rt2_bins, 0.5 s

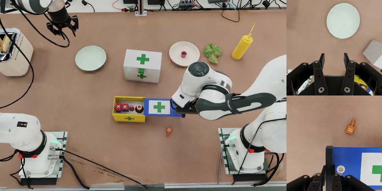R 157 -208 135, 0 -3 -100, 7 100 -3, 14. L 468 355 329, 0 0 -100, 33 -94 0, 49. Camera -231 7 1070, 44 -1 -90, -3 -100 0

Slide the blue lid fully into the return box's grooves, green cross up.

0 129 132 128 128 128 128 254 128 128 128 128 128 128 112
